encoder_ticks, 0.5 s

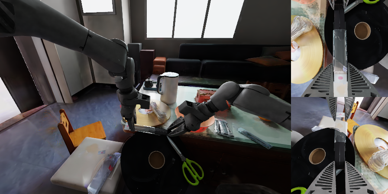R joints -11 -67 -37 -120 22 -38 61, 509 -110 78, 23 58 -78, 97 -8 22, 27. L joints -82 26 133 -109 -67 44 -34, 522 88 107, 21 -5 -98, -97 11 -22, 41. Base. Camera 31 23 531, 89 0 -45, 0 -100 0
1927,1286,1627,682,2303,1612,2747,27,1112,2341,3566,808,1284,2544,1662,41,0,0,2048

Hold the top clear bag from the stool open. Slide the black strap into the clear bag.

1989,1363,1568,656,2279,1516,2725,0,1112,2341,3566,808,1284,2544,1662,0,0,0,2048
